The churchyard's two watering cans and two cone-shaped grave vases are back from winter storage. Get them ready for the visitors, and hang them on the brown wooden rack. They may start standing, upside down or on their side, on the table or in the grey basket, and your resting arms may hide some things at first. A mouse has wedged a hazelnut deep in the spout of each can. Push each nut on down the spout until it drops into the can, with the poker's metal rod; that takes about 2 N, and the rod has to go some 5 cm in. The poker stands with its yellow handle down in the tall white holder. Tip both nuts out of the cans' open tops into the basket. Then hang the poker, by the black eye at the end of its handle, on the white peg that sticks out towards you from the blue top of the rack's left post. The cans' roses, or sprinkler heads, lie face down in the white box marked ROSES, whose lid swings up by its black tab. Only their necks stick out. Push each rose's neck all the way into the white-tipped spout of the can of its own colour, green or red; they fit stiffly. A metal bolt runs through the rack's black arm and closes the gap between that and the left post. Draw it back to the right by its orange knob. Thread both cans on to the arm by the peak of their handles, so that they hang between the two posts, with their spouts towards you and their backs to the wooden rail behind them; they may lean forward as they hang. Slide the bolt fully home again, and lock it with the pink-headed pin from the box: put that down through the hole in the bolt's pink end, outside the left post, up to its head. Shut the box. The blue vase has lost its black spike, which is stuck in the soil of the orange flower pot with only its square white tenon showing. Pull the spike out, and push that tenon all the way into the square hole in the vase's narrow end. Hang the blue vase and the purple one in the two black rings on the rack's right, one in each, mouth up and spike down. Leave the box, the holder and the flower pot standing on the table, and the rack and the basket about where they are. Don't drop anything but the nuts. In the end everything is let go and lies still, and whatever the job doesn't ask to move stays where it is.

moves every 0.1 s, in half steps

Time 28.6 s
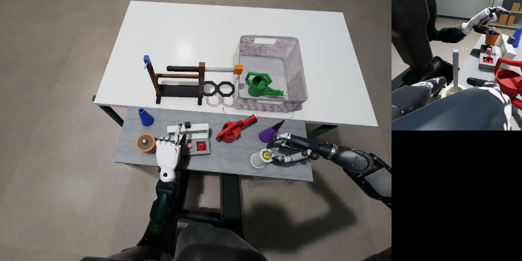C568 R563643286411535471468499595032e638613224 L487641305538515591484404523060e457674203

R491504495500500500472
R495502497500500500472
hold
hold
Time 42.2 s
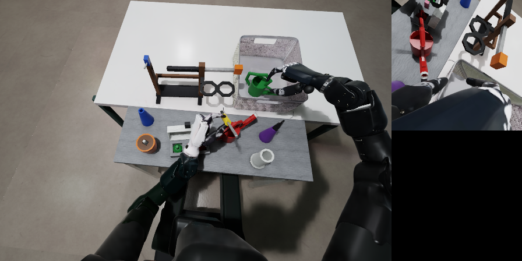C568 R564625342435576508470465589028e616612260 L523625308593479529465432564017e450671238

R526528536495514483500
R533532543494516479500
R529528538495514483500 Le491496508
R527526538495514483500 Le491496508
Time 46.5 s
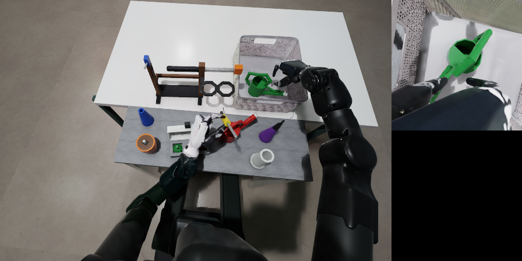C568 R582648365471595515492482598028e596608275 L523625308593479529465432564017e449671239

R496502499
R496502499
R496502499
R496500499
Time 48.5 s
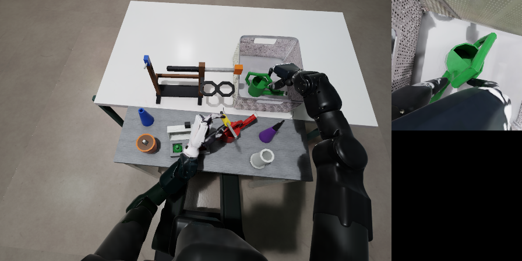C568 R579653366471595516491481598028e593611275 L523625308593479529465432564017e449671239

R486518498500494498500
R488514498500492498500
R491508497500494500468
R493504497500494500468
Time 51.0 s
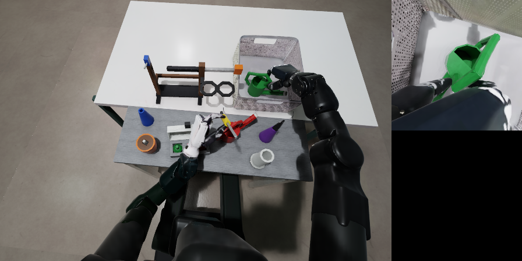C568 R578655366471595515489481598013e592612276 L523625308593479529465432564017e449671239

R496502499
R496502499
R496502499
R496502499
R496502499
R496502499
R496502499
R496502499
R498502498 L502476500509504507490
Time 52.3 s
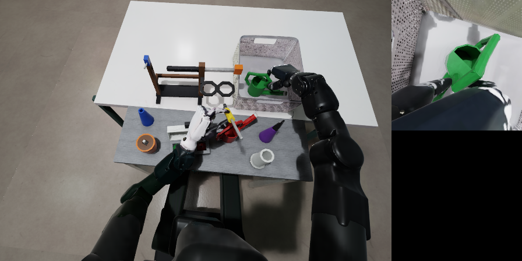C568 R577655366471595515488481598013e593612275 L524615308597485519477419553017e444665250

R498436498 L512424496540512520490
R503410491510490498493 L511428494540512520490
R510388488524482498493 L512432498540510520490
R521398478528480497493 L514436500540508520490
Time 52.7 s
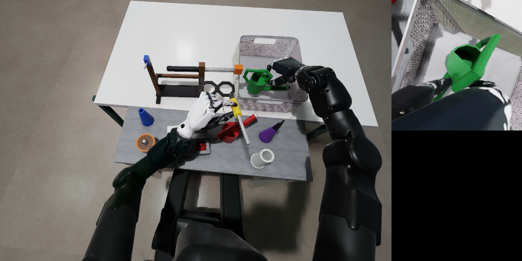C568 R574642363471594517475476594013e599607272 L527602307599494509491406532017e440655264

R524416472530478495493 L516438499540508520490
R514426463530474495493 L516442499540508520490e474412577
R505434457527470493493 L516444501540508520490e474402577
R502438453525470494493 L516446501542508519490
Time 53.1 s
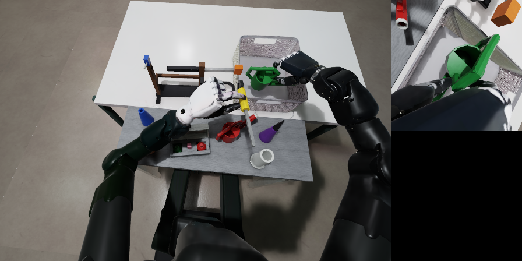C568 R574630357470592527459462583013e611605266 L529593307600504504503401512017e436642276

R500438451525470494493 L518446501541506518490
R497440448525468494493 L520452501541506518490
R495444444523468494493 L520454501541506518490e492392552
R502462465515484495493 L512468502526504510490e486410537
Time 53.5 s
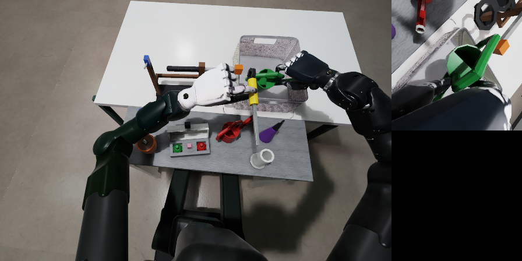C568 R570620345467588534438453563013e619603258 L533584307599515502515403483017e436625286

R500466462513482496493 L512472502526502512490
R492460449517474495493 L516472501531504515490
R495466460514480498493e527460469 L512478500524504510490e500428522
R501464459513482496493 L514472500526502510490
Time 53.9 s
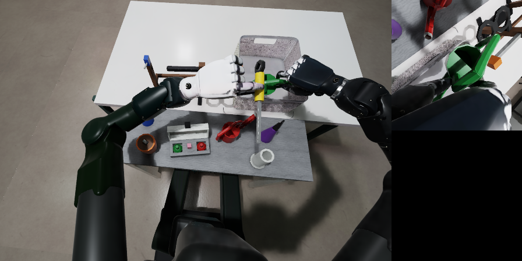C568 R568617337463586535429450549013e623597253 L535580308598521503521408467017e435611291

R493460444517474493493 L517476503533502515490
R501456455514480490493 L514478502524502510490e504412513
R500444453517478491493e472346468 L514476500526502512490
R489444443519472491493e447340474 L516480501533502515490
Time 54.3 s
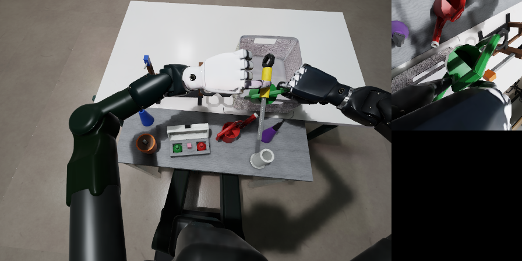C568 R567616328461585535421449534013e623575247 L538578308596528506528417451017e436597293

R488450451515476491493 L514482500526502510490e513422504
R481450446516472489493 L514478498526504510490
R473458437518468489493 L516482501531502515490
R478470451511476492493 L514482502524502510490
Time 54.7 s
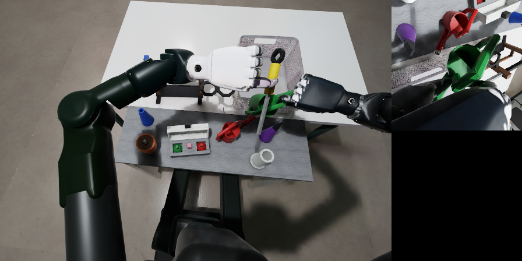C568 R563611316459585534413453513013e617559244 L540575309594534510532430437017e439584294

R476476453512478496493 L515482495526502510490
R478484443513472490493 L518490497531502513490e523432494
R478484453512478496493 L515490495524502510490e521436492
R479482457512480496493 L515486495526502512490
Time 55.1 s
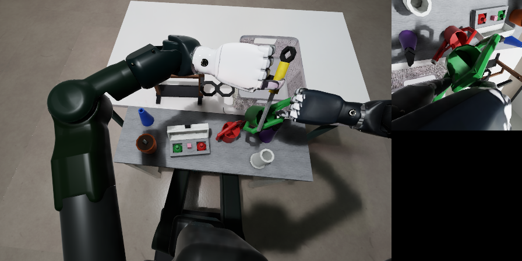C568 R560611306460586531409459496013e617556241 L543574309591539515536444426017e443574293

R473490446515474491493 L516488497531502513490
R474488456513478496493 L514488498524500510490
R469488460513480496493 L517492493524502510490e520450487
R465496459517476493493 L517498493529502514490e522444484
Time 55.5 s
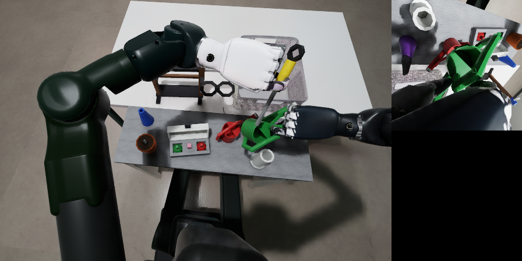C568 R555613295461588528409466479013e617554238 L545573309588543522540460417017e446566291

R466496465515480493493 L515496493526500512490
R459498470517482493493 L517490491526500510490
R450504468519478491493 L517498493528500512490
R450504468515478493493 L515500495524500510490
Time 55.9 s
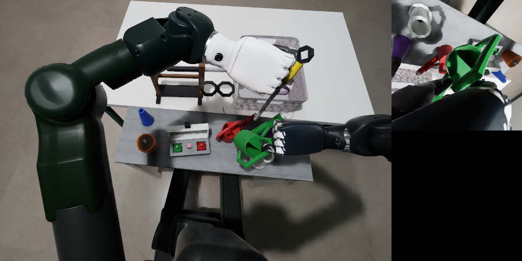C568 R549615287463588529410474465013e616553238 L546572308585544529542477412017e448560289

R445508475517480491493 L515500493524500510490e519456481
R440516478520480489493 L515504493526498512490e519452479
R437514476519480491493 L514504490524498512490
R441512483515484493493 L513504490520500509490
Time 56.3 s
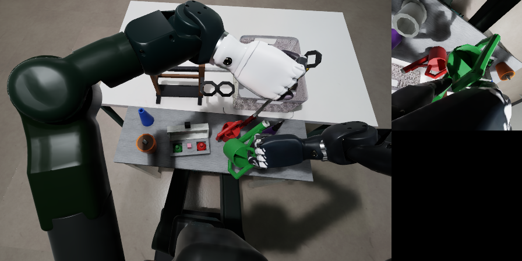C568 R539621281467589532415486450013e611551243 L549573307581545537544495410017e451552286

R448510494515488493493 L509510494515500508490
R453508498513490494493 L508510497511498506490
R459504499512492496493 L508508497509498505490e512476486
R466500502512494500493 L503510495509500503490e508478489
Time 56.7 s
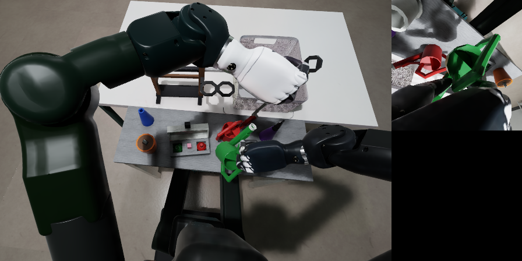C568 R532624279471589535417494444013e605549248 L549575307579545542545503411017e452549284

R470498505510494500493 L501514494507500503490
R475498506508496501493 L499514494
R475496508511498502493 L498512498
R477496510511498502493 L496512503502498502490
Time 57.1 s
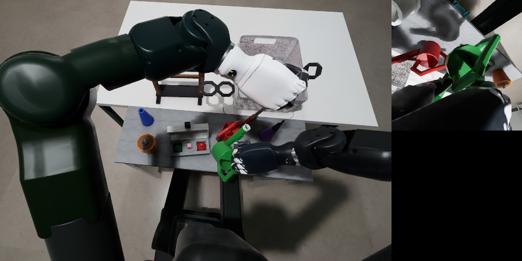C568 R529625279472589537419499442013e602549250 L550576305579545541544505410017e452548284

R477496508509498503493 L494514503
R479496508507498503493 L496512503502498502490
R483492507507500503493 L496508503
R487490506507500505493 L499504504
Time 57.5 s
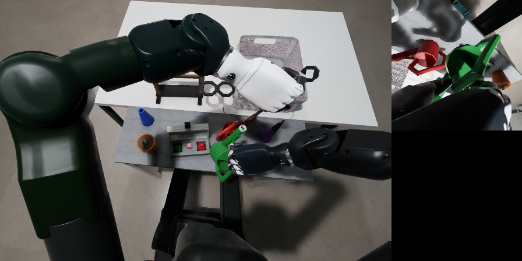C568 R527626279473588538419501441013e600549252 L549578305579545542544506411017e451548284

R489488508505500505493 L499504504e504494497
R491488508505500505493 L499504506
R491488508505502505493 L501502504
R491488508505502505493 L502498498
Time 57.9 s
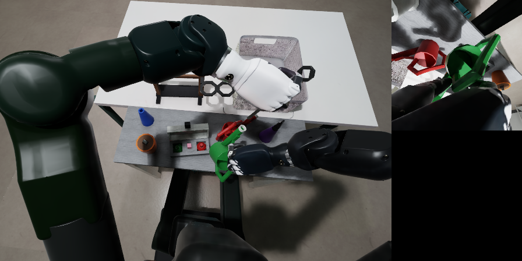C568 R527627279473588538419501441013e599549252 L549579306578545543545507411017e451548283

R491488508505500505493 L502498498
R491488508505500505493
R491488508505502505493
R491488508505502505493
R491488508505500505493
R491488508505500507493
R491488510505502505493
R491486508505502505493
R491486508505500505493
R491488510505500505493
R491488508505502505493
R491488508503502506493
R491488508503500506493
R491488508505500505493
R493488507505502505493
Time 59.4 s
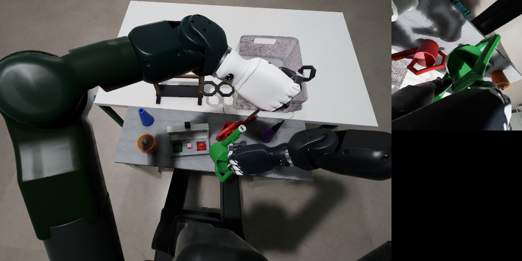C568 R527627279473588538420501441013e599549252 L549579306578545543545507411017e451548283

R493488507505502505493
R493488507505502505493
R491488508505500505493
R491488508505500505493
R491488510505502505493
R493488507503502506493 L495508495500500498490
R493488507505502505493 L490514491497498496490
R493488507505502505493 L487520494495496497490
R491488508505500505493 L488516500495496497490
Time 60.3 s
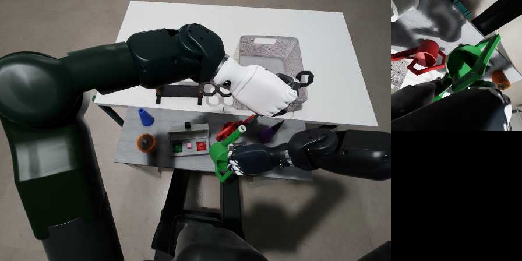C568 R527627279473588538420501441013e599549252 L548580303579544543545505411017e449548283

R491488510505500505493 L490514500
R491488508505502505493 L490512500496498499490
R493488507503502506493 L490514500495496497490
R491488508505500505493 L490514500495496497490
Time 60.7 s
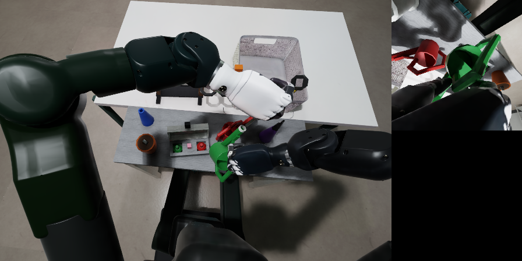C568 R527627279473588538420501441013e599549252 L547583302579544542546502411017e447549284

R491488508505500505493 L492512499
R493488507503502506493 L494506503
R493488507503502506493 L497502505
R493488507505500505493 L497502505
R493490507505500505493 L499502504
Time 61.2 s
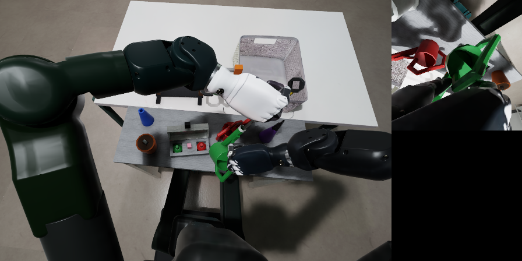C568 R527627279473588538420501441013e599549252 L546584302579544542546501411017e446550284

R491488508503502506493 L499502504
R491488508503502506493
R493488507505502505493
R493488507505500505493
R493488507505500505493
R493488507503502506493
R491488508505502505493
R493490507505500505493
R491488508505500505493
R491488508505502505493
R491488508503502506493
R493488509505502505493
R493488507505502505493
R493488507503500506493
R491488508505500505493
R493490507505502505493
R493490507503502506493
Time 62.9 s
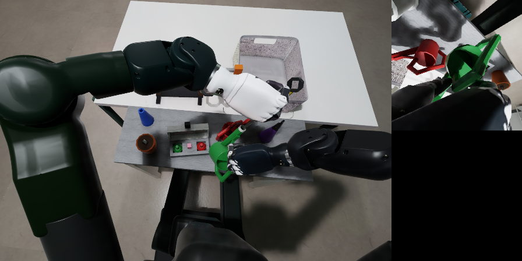C568 R527626279473588538420501441013e599549252 L546584302579544542547501412017e446550284

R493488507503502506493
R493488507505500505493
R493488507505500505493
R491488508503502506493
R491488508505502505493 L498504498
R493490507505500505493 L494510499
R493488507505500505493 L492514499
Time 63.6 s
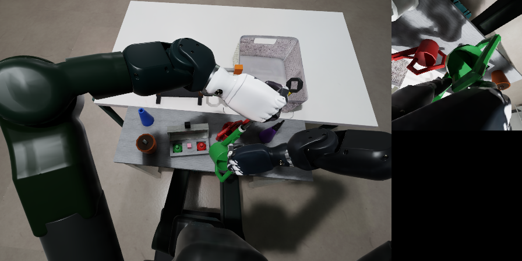C568 R527627279473588538420501441013e599549252 L545584302580544542547501412017e445551284

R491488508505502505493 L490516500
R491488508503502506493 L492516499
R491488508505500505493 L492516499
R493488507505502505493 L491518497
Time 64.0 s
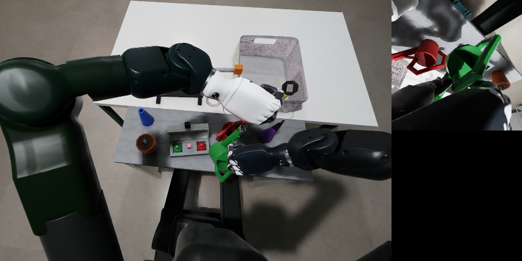C568 R527627279473588538420501441013e599549252 L544587302580543542547501412017e444552285

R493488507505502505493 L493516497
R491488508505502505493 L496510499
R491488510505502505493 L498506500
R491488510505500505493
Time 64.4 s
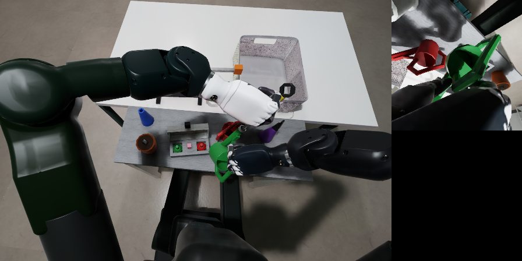C568 R527627279473588538420501441013e599549252 L543588302580543542547500412017e443552285

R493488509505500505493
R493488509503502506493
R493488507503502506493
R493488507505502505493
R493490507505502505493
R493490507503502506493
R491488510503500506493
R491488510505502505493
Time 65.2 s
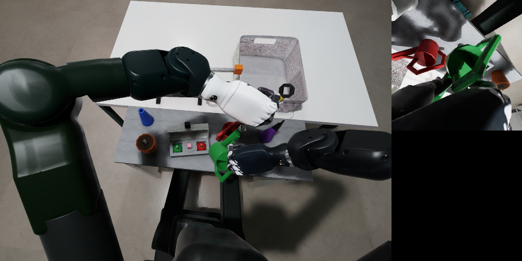C568 R526626279472588538420501440013e599549252 L543588302579544542547501412017e443553285

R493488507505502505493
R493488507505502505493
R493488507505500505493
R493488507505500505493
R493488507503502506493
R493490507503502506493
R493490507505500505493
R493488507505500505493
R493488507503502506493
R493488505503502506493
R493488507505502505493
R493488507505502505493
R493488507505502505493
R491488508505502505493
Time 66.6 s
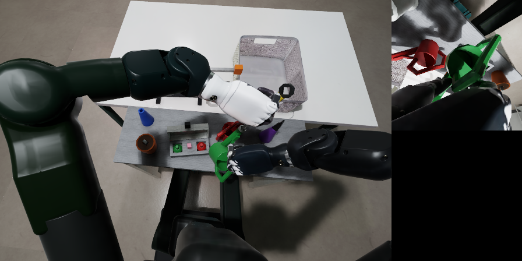C568 R527627279473588538420501440013e599549252 L543588302579544542547501412017e443553285

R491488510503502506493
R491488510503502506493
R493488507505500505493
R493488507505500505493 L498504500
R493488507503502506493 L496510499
